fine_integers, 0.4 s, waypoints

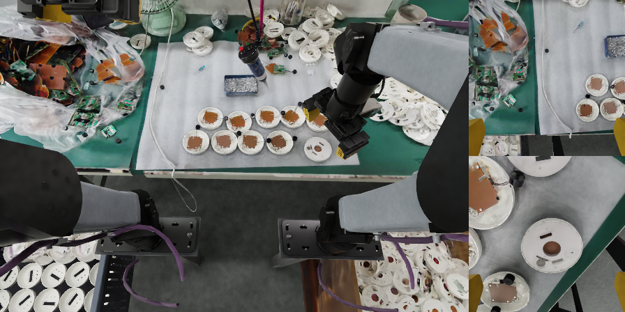R 220 -196 284, 0 -1 -100, -86 -51 0, 93. L 279 228 523, 48 -2 -88, -2 -100 1, 93. Camera -85 9 768, 45 1 -89, 2 -100 0
22040,-19619,28371,27267,-15489,140,9300,27918,22824,52262,30281,-304,7690,9300

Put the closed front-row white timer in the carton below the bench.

21431,-19323,22958,27142,-15676,-83,9300,27918,22823,52263,30281,-305,7690,9300
